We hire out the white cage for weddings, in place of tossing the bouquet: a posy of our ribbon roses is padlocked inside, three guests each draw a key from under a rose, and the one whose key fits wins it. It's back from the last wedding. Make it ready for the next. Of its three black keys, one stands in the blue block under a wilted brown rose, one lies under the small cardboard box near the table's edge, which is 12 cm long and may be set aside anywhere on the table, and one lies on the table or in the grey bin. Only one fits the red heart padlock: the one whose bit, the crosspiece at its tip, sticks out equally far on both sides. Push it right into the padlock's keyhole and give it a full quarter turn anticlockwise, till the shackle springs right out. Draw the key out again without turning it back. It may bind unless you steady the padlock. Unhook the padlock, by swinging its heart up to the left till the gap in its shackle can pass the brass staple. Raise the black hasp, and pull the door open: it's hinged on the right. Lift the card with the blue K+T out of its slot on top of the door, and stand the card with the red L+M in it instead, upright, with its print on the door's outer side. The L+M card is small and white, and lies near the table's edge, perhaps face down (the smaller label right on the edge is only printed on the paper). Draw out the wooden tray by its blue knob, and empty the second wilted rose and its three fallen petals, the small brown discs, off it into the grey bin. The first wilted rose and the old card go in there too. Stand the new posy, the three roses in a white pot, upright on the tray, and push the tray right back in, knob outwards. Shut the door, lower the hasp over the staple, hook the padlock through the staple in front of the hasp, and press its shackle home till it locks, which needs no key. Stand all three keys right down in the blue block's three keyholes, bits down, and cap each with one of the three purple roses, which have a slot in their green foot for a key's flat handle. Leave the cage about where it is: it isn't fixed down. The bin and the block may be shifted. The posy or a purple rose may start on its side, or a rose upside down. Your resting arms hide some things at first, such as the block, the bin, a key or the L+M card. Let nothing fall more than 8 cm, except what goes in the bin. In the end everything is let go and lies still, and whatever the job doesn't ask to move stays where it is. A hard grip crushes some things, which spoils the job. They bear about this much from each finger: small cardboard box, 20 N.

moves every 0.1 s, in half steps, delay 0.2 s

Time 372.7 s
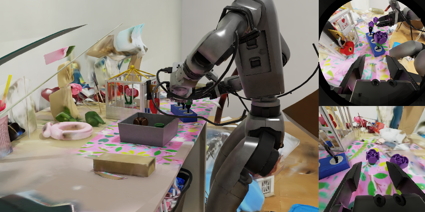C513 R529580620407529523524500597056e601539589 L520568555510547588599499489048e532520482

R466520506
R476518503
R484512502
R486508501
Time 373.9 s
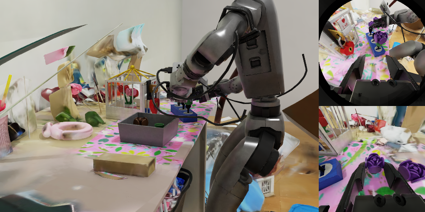C513 R521584622408530523525501597038e593543591 L520568555510547588599499489048e532520482

R497498497502498500494
R497498497502498500494
R497500497502498500494
R497498497502498500504
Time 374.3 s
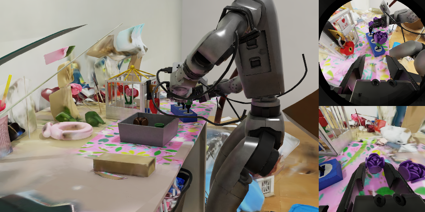C513 R521584622408530523525501597037e593543591 L520568555510547588599499489048e532520482

R497498497
R497498497
R497498497
R497498497
R497500497
R497500497
R497500497
R497498497
R497498495
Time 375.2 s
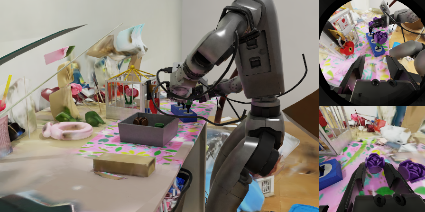C513 R521584622408530524525501597037e593543591 L520568555510547588599499489048e532520482

R497498497
R497498497
R497500497
R497500497
R497486497 L493492506500502500500
R497470497 L486484509502506502500
R495444489500494502500 L472472514504512501494
R494424481500490502500 L464462521506514499494
R493404450501482504500 L460460521505514497490
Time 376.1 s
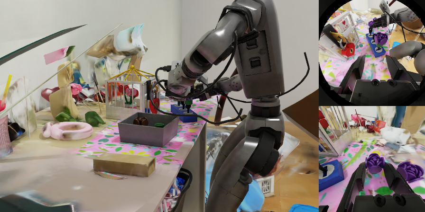C513 R521582622408531523525500597037e596542591 L518567556512547587599500486048e531520483

R491392424501474504500 L462460521505512497493
R491396395501464506500 L471470515505508497494
R492410381499458504500 L478476511506506499500
R494446374499454504500 L487486507
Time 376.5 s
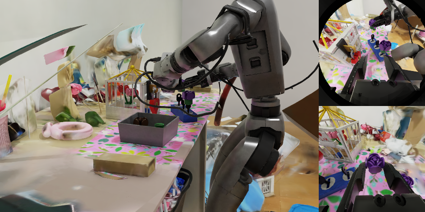C513 R521566614406530514514499599037e604537591 L512560559521544587597500477037e527519486

R498474371501454504500 L489490507
R501506393502462502500 L493492506
R503520413503470503500 L493490506
R503524442502480502500 L493490506
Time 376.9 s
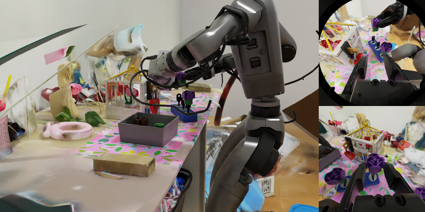C513 R520558594405529490490500599037e608534591 L511559559523543587597499475036e526520487

R503520460500486502500 L493490506
R501508477500492502500 L493490506
R499502488 L493490506
R498498492 L493490506
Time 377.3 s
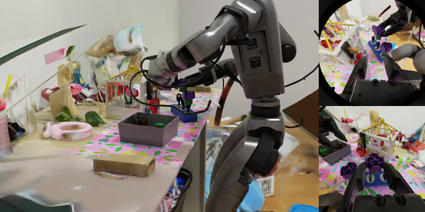C513 R521562585406529480479499598037e607534591 L511559559523543587597499475036e526520487

R498498492 L493490506
R500498492 L495490505
R501496494 L497494503
R501496494 L498496502
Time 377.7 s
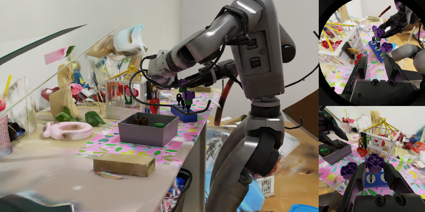C513 R520563585406528479478499598037e607535591 L510559560523543587597499475036e526520487

R501496494 L498496502
R501496494
R501496494
R501496494
R501496494
R501496494
R501496494
R501496494
R502502491502496498500
R503506493503494493500
R503512493503492493500
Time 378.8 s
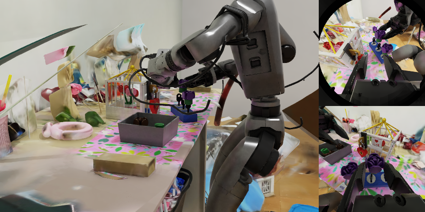C513 R520563584406528479478499597037e607535591 L510558560523542588597500475036e526519487

R501512496503494493500
R502510498
R502510500
R502510500
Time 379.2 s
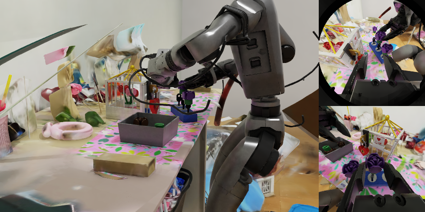C513 R521564584408531476475498597037e606535592 L510558560523542588597500475036e526519487

R500508498
R500504498
hold
hold
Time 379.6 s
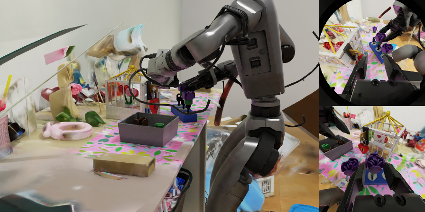C513 R521566584409533476475499597037e606535592 L510558560523542588597500475036e526519487

hold
R500500498
R499502496
R500504498
R500506498
R500504500
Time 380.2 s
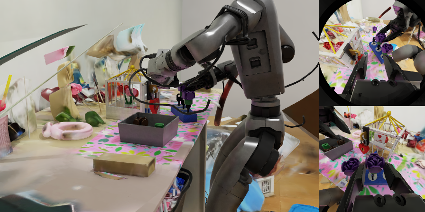C513 R521566583409533476474498597037e606535592 L510558560523542588597500475036e526519487

R500504500
R498504500
R498506500
R500506500
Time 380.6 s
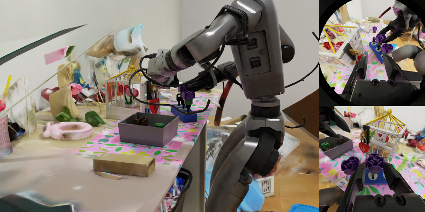C513 R521567583409533476474498597037e606535592 L510558560523542588597500475036e526519487

R500508500
R500508498
R500510498
R500506498
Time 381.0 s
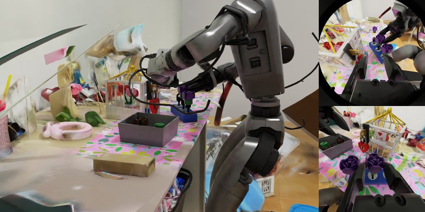C513 R521568583409533476474498597037e606535592 L510558560523542588597500475036e526519487

hold
hold
hold
R498502500498500502500
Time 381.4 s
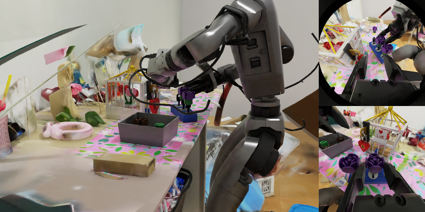C513 R521569583409533476474499597037e605536592 L510558560523542588597500475036e526519487

R498506500497498505500
R498506502497498505500
R498506502497500505500
R499502504
R501502504
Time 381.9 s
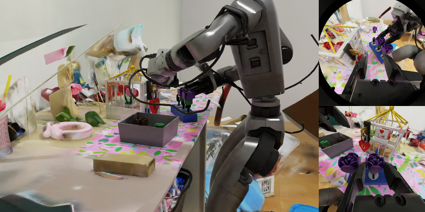C513 R521570583408531474473498596037e605536592 L510558560523542588597500475036e526519487

R501502504
hold
hold
hold
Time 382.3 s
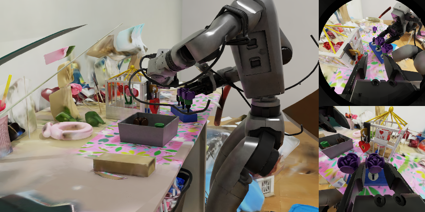C513 R521570583408529474473498596037e604537592 L510558560523542588597500475036e526519487

hold
hold
hold
hold
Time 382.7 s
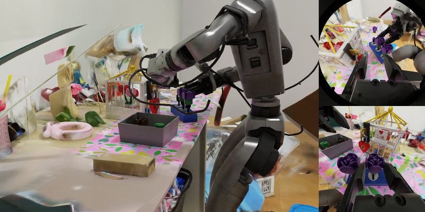C513 R521570583408529475473499596037e604537592 L510558560523542588597500475036e526519487

hold
R500502500500500500514
R500502500500500500507
hold
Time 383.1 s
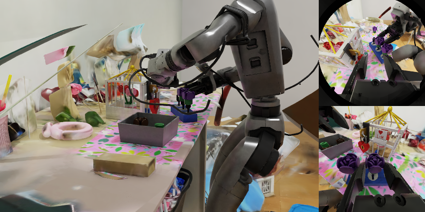C513 R521570583408529475473499596038e604537592 L510558560523542588597500475036e526519487

hold
hold
hold
hold
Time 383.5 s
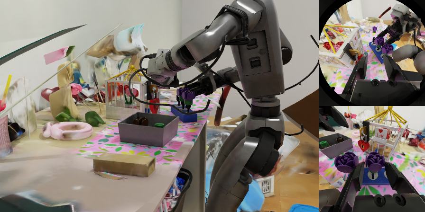C513 R521570583408530475474499596044e604537592 L510558560523542588597500475036e526519487

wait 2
R513494503
R524488507
R540480515
R548476524
